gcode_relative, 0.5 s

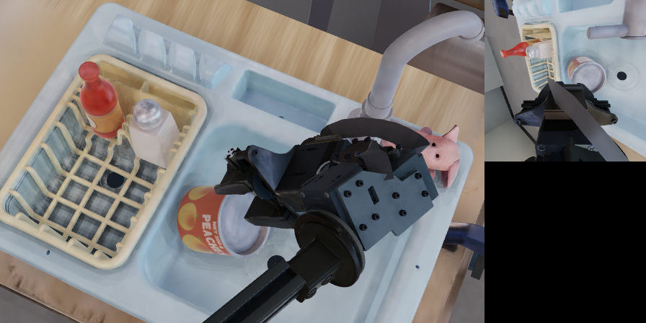R 304 -8 116, -8 68 -73, -4 -73 -68, 29. Camera 97 -110 708, 36 18 -92, 45 -89 0

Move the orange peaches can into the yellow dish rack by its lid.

G91 G1 X3.1 Y8.0 Z-22.2 A3.6 B0.9 C-0.1 S29.2
